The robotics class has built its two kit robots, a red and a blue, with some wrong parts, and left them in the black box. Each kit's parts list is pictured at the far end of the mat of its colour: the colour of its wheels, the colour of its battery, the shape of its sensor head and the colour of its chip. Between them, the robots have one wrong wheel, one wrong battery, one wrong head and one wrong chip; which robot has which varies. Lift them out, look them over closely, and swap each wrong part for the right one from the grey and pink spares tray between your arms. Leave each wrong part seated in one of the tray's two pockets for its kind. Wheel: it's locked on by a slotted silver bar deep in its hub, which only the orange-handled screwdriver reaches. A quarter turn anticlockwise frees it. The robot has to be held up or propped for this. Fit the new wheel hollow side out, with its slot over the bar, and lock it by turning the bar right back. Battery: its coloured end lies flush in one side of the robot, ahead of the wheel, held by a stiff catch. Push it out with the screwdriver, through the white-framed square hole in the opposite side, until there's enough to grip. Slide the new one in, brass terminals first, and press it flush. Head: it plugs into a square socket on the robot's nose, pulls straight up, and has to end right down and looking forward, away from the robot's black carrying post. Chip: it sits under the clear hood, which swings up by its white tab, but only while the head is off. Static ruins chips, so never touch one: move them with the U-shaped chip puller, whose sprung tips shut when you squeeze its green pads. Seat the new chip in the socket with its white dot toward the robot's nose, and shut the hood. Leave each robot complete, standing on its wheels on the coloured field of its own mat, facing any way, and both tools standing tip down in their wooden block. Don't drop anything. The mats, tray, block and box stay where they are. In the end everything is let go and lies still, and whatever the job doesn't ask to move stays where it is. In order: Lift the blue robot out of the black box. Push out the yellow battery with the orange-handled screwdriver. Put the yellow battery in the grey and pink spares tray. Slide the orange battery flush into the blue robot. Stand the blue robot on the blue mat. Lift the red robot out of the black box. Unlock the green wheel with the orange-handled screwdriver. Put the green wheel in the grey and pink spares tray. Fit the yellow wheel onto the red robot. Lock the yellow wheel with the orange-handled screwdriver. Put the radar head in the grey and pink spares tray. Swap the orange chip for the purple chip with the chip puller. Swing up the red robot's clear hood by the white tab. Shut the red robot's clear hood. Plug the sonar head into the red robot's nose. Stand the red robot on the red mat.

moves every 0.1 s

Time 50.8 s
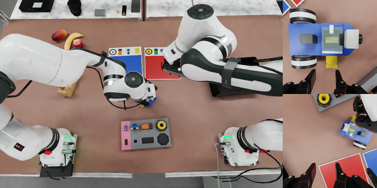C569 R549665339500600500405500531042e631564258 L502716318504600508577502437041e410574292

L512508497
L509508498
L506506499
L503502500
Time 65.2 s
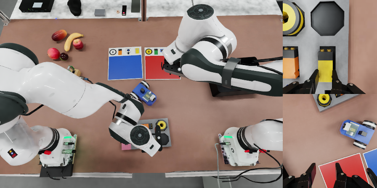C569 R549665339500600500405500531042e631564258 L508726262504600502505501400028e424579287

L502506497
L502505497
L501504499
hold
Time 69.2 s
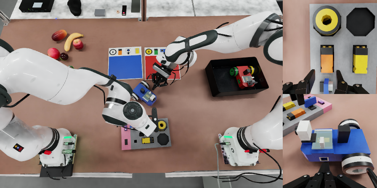C569 R524725343453569445424501565001e626597329 L506719281509600500506500400044e413574289

R504500499
R504500499
R504500499
R504500499
R504500499
R503500499
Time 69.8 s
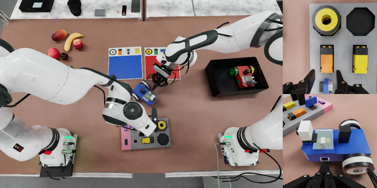C569 R525725342454570445424501565001e626597328 L506719281509600500506499400044e414574289

R502501500
hold
hold
hold
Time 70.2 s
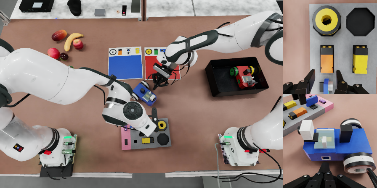C569 R526725342454570445424501565001e626596328 L506719281509600500506499400044e414574289

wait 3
R497503497 L500506500
R495505493 L501512499
R493506491 L502519498
R491506491 L503525497499499501500
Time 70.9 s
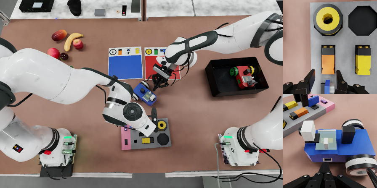C569 R525726341455570445423501564001e626596328 L506721282509600502506501400044e415574290

R490505493 L504523496
R489504494 L504520497
R491504496 L504512497
R492503498 L503506499
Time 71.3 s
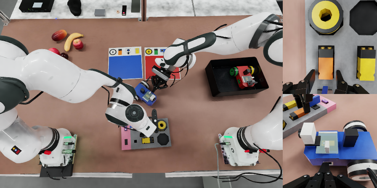C569 R524726339456571445423501563001e625596327 L506727281508600500507500400044e419578293

R493503500 L503502499
R494502501 L502500500
R494502501
R494502500
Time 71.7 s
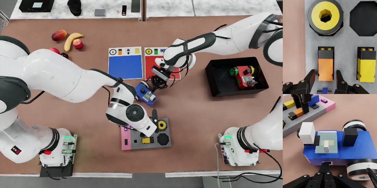C569 R524727339456571446423501564001e624596327 L507728281508600500507500400044e419579293

R494501499
R495501499
R496501499
R497501500
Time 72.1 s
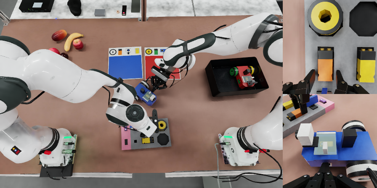C569 R523727338455571446424501565001e624597327 L507728281508600500507500400044e420579293

R498501501
R498500501
R498499502
R498499502
R499499502
R499499502
R499499502
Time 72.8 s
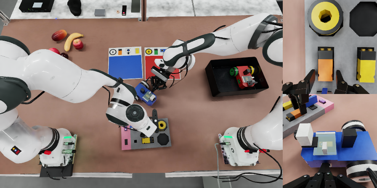C569 R523727338455571446424502565001e624597328 L507728281508600500507500400044e420579293

R499499502
hold
hold
hold
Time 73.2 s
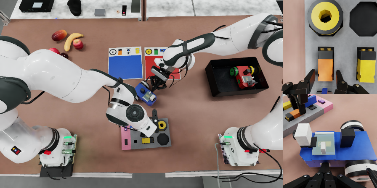C569 R522727339454571446424501565001e624597328 L507728281508600500507500400044e420579293

hold
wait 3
L500500500500500500460
L500500500500500500460
L500500500500500500460
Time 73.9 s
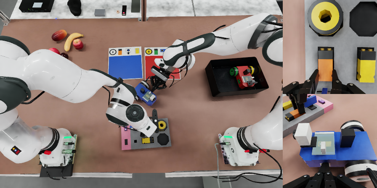C569 R522727339454570446424501565001e624597328 L507728281508600500507500400028e420579293

L500500500500500500471
L500500500500500500471
L500500500500500500471
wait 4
L500496500
L499492500
L499481500
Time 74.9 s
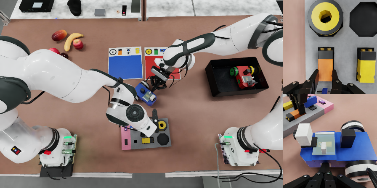C569 R522727339454570445424501565001e624597328 L507727281508600500507500400028e419578293

L499471500
L495457503500497500490
L491446508501495501490
L479436522502485502490
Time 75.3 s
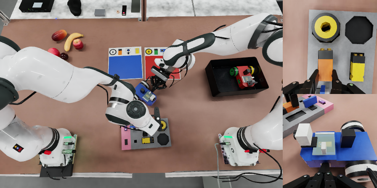C569 R522727339454570445424501565001e624597328 L510720280510599498511496401028e416576292

L468430535503477503490
L456451549504472504490
L448474558506470504490
L450517551505467504490
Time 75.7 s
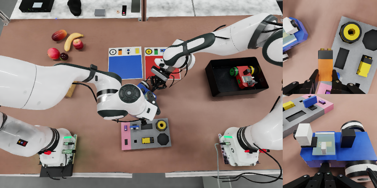C569 R522727339454570445424501565001e624597328 L505703292510600500536497407028e404566277

L457549539502464503490
L471566524499467501490
L483574512495471499490
L495566506493478499490
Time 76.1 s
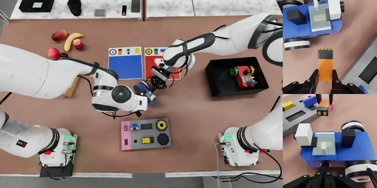C569 R522727339454570445424501565001e624597328 L494715305507599510566503425028e405569284

L504553506494483500490
L512531511496490501490
L518512516499495500490
L515501513
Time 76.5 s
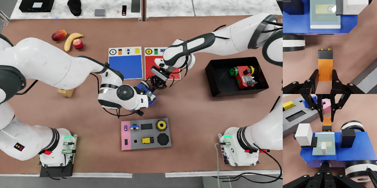C569 R522727339454570445424501565001e624597328 L496729308507600505575498434028e413577297

L508497509
L501498504
L498499501
L497499501
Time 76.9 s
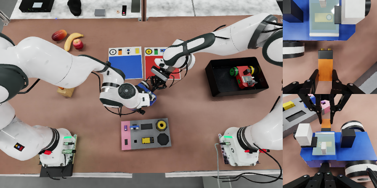C569 R522727339454570445424501565001e624597328 L497729309507600505576498435028e413577298

L498499501
L499499502
L499499502
L499499501
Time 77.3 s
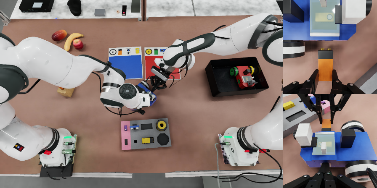C569 R522727339454570445424501565001e624597328 L497729309506600506576499435028e413577298

hold
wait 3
L501498503498501502490
L502498507497502504490
L506498509497502504490
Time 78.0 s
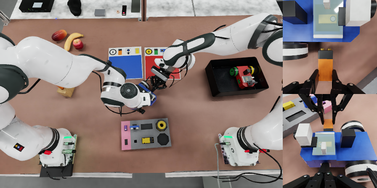C569 R522727339454570445424501565001e624597328 L497728311503600507576502435028e413577298

L510498507496501502490
L509501501495501501490
L507504496494501500490
L505505493494501500490
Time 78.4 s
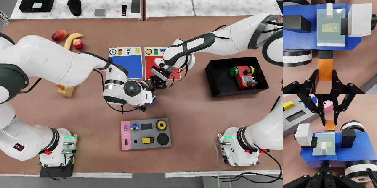C569 R522727339454570445424501565001e624597328 L498727314502600508576504435028e414578298

L505505493494501499490
L505504494494501499490
L504504494494501499490
L504504495495501499490
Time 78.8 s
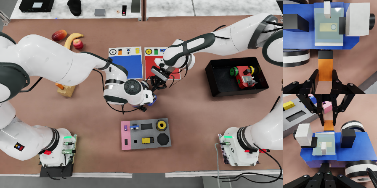C569 R522727339454570445424501565001e624597328 L498727313502600505576502435028e414578299

L503504496497501500490
L502502497
L501501498
hold
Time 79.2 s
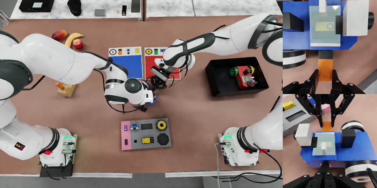C569 R522727339454570445424501565001e624597328 L499729312502600502575500434028e414580301

L499498500
L499498501
L499498501
L498498501
L498498501
L498498501
L499498501
L499498501
L500498502
L501498502
L501498503
L501499503
L501499503
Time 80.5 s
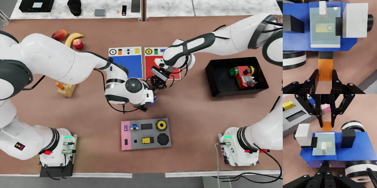C569 R522727339454570445424501565001e624597328 L500728313502600503575500434028e414580301

L501499502
L502500503
L502500503
L503500504
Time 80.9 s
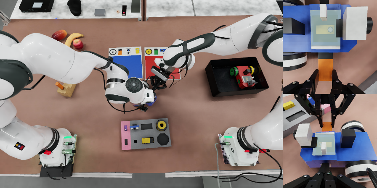C569 R522727339454570445424501565001e624597328 L500728313502600503575501434028e414580301

L504501505
L503502504
L503502503
L503502503
L503502503
L502502503
L502503503
L502503503
L502503503
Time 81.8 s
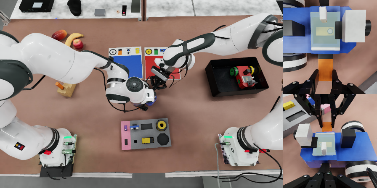C569 R522727339454570445424501565001e624597328 L500728314502600503575501434028e414580301

L502503503
L502502502
L501502500
L499502499
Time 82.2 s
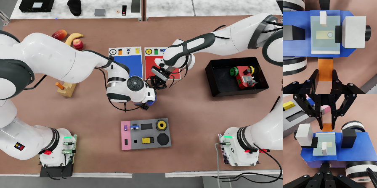C569 R522727339454570445424501565001e624597328 L501728315502600503575501434028e415580301

L499502498
L498502498
L499501498
L499501498
L498501498
L499501498
L499501498
L501501500
L503501503
L505501506
L507501508
L510501510
L511501512
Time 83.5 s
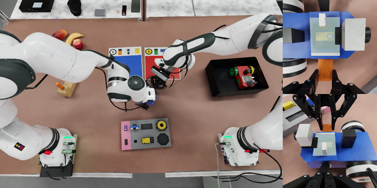C569 R523727339454570446424501565001e624597328 L502728316502600503575501434028e415581302

L512501513
L513501516
R499500498 L514501517
R499500498 L515501518
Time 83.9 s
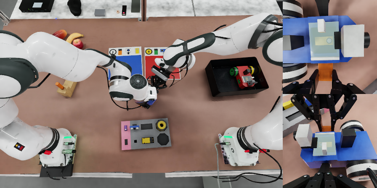C569 R523727339454570446424501565001e625597328 L504728318501600503575501434028e416582303

R499500498 L512500514
R499500498 L509500511
R499500498 L506500508
R499500498 L505500507
